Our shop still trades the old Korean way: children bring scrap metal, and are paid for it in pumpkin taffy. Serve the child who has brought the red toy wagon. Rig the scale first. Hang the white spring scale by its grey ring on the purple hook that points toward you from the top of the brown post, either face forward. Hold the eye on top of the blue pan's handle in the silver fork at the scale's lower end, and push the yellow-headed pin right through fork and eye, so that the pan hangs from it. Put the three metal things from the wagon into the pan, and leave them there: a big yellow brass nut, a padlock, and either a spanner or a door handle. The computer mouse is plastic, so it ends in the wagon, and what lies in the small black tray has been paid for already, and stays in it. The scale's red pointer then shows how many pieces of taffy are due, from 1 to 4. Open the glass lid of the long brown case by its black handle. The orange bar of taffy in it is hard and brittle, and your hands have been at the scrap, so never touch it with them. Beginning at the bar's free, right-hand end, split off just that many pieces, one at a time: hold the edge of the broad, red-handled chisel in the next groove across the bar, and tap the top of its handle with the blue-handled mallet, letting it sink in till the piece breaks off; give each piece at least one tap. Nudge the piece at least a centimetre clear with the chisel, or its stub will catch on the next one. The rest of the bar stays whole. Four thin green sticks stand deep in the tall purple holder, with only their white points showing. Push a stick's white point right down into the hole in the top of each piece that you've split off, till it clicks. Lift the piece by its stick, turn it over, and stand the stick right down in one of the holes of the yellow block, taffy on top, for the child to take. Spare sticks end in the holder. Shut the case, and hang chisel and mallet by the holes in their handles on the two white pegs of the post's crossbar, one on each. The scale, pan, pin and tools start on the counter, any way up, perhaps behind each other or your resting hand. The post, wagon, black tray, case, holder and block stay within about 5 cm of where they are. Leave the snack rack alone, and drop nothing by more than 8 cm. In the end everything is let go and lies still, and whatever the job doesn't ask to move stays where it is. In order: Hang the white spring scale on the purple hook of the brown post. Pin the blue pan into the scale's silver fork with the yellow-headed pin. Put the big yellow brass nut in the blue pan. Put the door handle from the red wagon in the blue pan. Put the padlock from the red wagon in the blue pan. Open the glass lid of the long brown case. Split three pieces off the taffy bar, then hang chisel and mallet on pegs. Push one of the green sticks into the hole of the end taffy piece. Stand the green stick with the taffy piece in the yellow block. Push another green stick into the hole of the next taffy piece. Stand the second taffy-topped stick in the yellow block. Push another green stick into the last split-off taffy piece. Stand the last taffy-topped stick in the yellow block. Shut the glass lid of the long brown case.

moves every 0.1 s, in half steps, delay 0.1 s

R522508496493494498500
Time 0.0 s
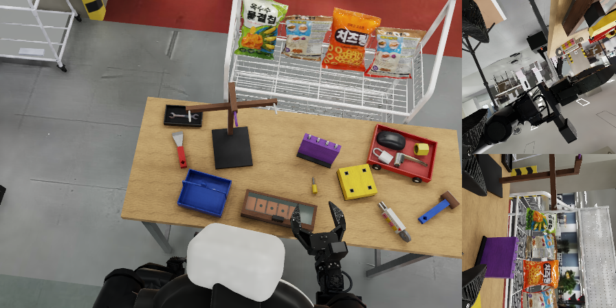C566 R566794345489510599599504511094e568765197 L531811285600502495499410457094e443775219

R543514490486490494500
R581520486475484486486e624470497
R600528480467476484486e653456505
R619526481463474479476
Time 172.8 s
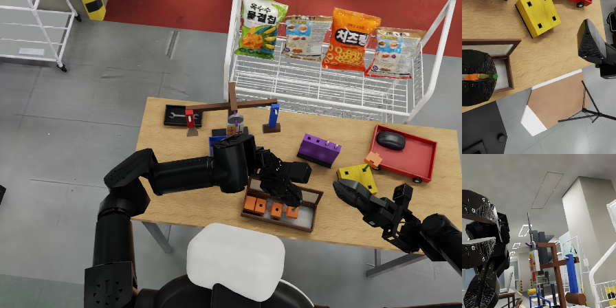C566 R575765340423468555460592497022e636718263 L557794339556580478462501408007e441742326

R485540423478516533500 L509444487500504477494
R490526449484512525500 L507444479497502459494
R492520463488508516500 L510430475499500442494
R493508483496504507500 L503434482499494436494
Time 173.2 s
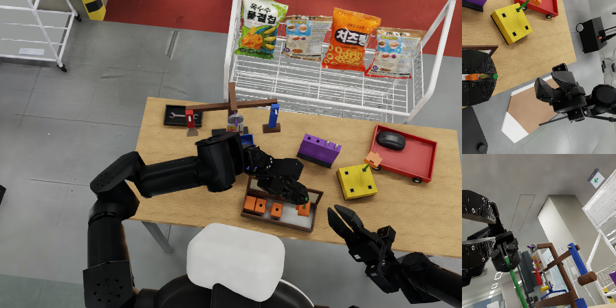C566 R573771328435462566443582491022e637721258 L560780336577560477462514409007e432747321

R496502495 L503436489500490434494
L500450494504484439494
L499458496507478444494e470578407
L503472487510480454494e487566416
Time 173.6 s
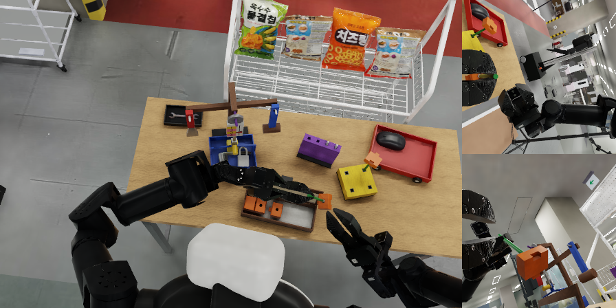C566 R573772327435462566443581491022e637722258 L561766335598519489483533407007e421761305

L504484484508482462494
L504494484506488476494
L504502484504492484494
L506500490502496493494
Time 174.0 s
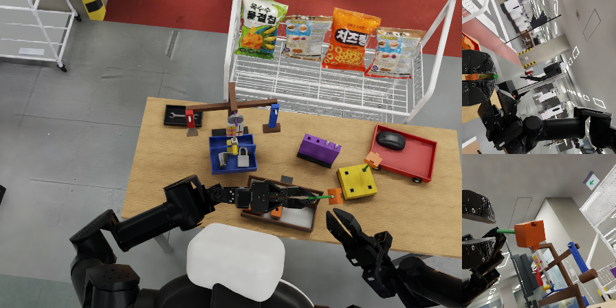C566 R573772327436462566442581491022e637722258 L562763333600498500501541409007e419769294

L503506495
L501500498
L501498498
hold
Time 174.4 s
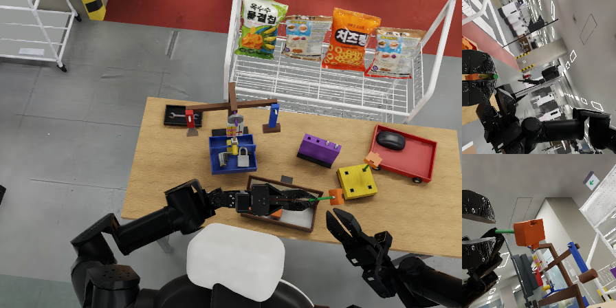C566 R573772327436462566442581491022e636722259 L562764332600498500501541409007e420770293

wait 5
R491498513
R483498528502496499500
R473490530
R474484532
R475482523
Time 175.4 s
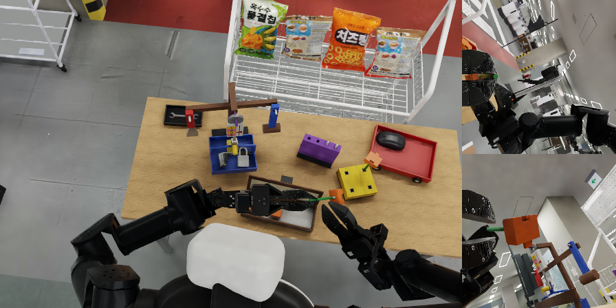C566 R568771333435462565443581490022e636722262 L563764332600498500501541409007e420770293

R477484521
R486490510500500500479
R495496504500500500479
R500500500500500500485
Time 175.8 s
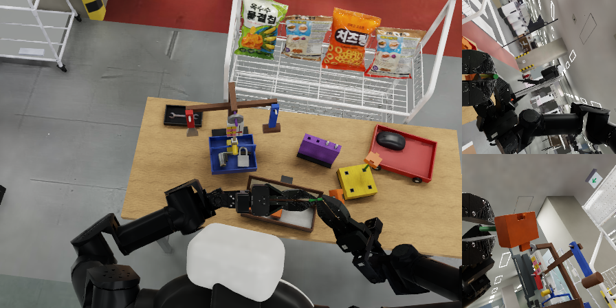C566 R566768336435461565442581491007e636722263 L563764332600499500501540409007e420770293

R498500501500498500494
R498500501500498500494
R498502499500500500494
hold
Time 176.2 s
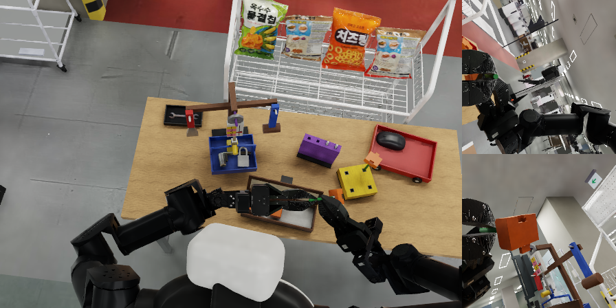C566 R566768336435461565442581491007e636722263 L563764332600498500501540409007e420770293

hold
hold
hold
L499498498500500500516
L500498500500500500516
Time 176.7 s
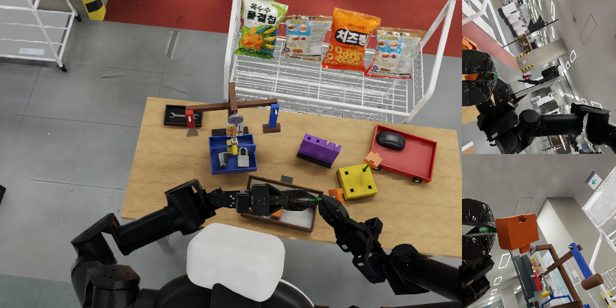C566 R566768336435461565442581491007e636722263 L563764332600498500501541409008e420770293

L500500500500500500513
L499506504500500500506
L499506504
L500508506
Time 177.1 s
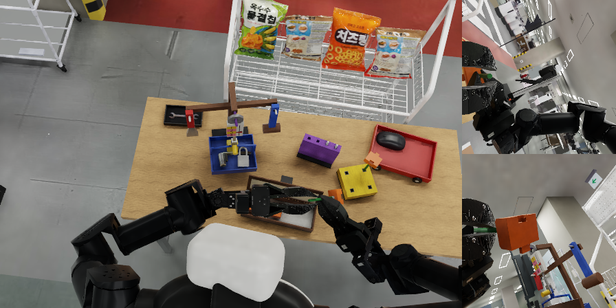C566 R565768336435461565442581491007e636722263 L563763331600497499501541409021e420770293

L500508506
L499508504
L479510506
L460510505
L444510507
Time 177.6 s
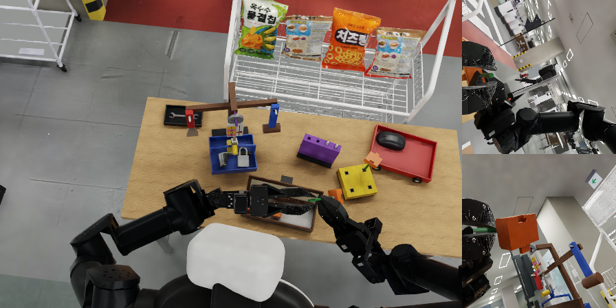C566 R565768336435461565442581491007e636722263 L559763331600497499500541409021e417769292

L440506506
R512508507506496486494 L453508509
R522516513511494472494 L465508508
R541522528523492454494 L481506505
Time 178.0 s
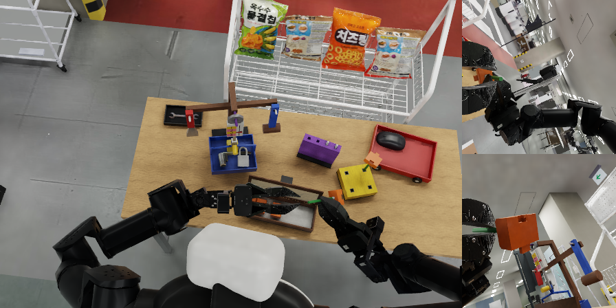C566 R567771336429466562451587492007e636721262 L550763331600497499500541409021e410767289

R548530532530490442494 L493506506
R556530538534490435494 L497504505
R554530537536490434494 L497504505
R555526541538490435494 L497504505
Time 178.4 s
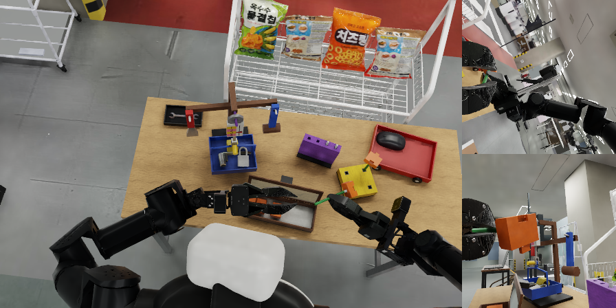C566 R576779341413491549495599510007e637718260 L549764331600497499500541409021e409766289

R552528537536490436494 L497506505
R552526539536492436494 L498506507
R552526539536490436494 L497504505
R553528541538490435494 L497504505
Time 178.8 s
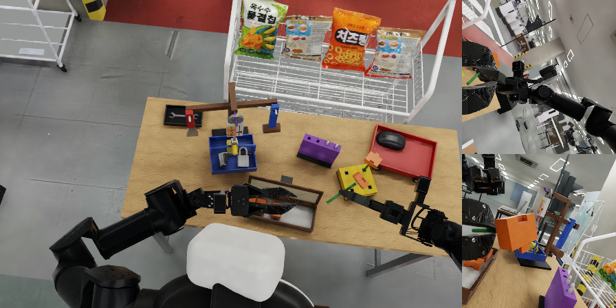C566 R587788347413523543540585536007e637715257 L549764331600497499500541409021e409766289

R554532543539490437494 L499504504
R552536544535492440494 L499504504
R555540547535494440494 L499504504
R547534543530494450494 L499504504
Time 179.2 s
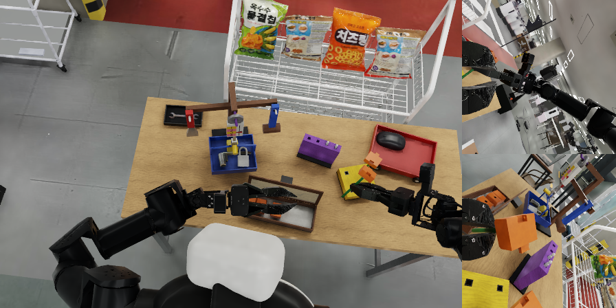C566 R599798355428550547569545557007e638715256 L549764331600497499500541409021e409766289

R539530537522494461494 L499504504
R528532525514496475494 L499504504
R516532514509500487494 L499502504
R509536504502500493494
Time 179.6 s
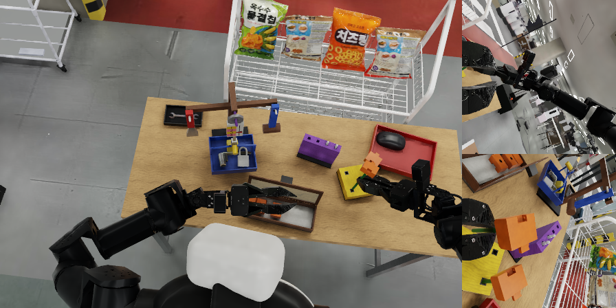C566 R605804361437558552574523563007e637715258 L549764332600498500501541409021e409766289

R502534499
R502520501
R504508499
hold
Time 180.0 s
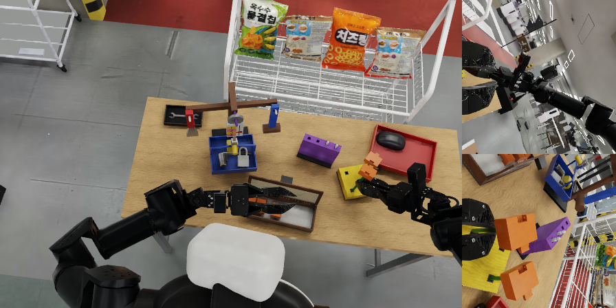C566 R606809361438559552574523563007e637716261 L549764332600498500501541409021e409766289

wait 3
R499496504
R499494504
R499498504
R499502504
R499506504
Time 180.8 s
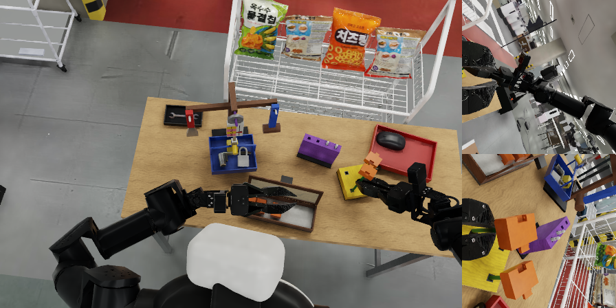C566 R605809361438558552574523563007e637716261 L549764332600498500501541409021e409766289

R500508500
R502506499
R502504501
R501504502
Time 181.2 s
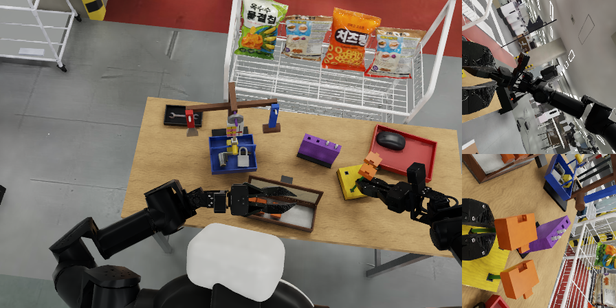C566 R606810362438559552574523563007e637716262 L549764332600498500501541409021e409766289

R501504502
R501504502
R500504500
R499504496505500496494
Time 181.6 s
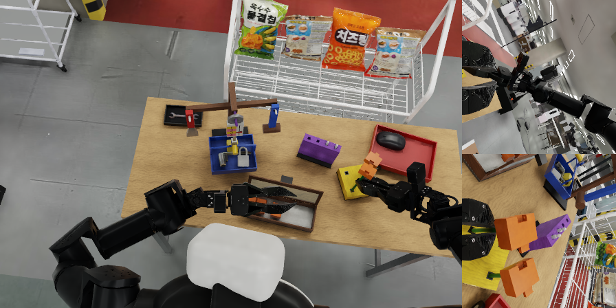C566 R606810362438558552574523563007e637716262 L549764332600498500501541409021e409766289

R496506495510500493494
R493510490512500492494
R492512488514500490494
R494512487507500494494
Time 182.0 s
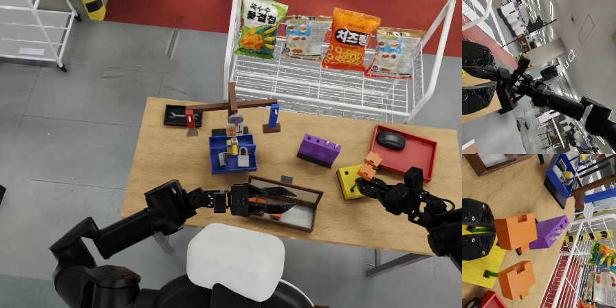C566 R605810362442556559575511565007e637717260 L549764332600498500501541409021e409766289

R494518485505500495494
R494524485506500492494
R500500500500500500494
R500500500500500500494
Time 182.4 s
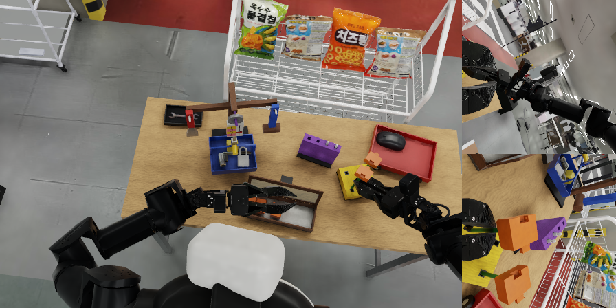C566 R604810362443554562576507565007e637717258 L549764332600498500501541409021e409766289

hold
R497504497
R499502498
R502506499485500506494
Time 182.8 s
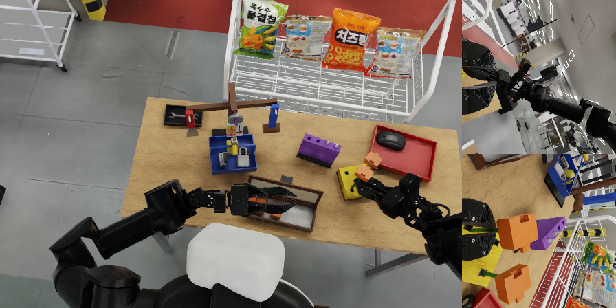C566 R605810362443554562576505565007e637717259 L549764332600498500501541409021e409766289

R506510500471498514494
R503512497487498504494
R500514492507500490494
R499514488506500492494
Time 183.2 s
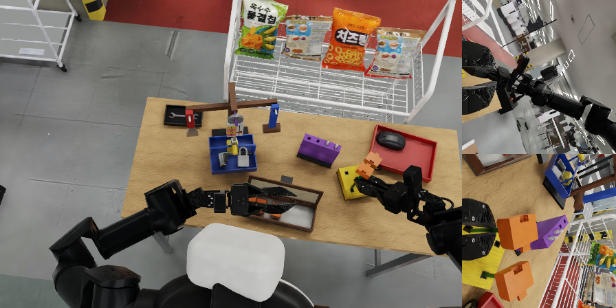C566 R605810363441556559575511565007e637717261 L549764332600498500501541409021e409766289

R498520486505500495494
R498524484508500492494
R499528482506500492494
R500500500500500500494
